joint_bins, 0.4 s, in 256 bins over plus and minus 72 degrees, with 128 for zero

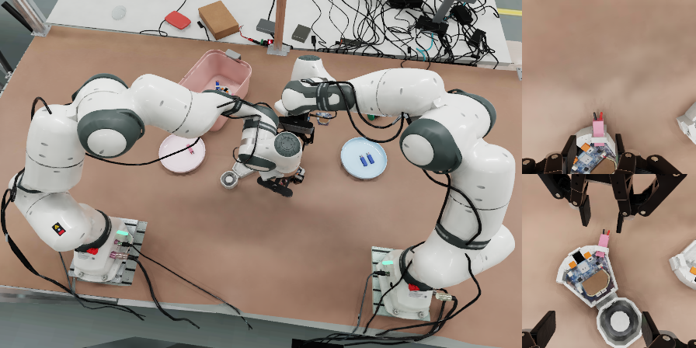R joints 29 33 13 -101 11 117 -139, 399 -98 89, -40 4 -91, 12 99 -1, 88. L joints -37 38 -32 -105 40 138 106, 277 -83 73, 15 -5 -99, 34 94 0, 44. Camera -184 -28 1122, 41 3 -91, 10 -99 2

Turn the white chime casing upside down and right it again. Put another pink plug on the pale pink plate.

129 130 129 132 126 125 126 254 128 128 128 128 128 128 128 127
